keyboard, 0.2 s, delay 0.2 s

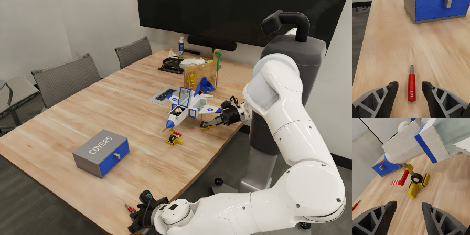R 155 661 905, -95 27 -17, 4 64 77, 34. L -133 696 467, -59 58 57, 70 0 72, 31. Camera 744, 0 56 83, 100 0 0

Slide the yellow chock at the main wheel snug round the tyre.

R> d11 f3 w10 i3 j1
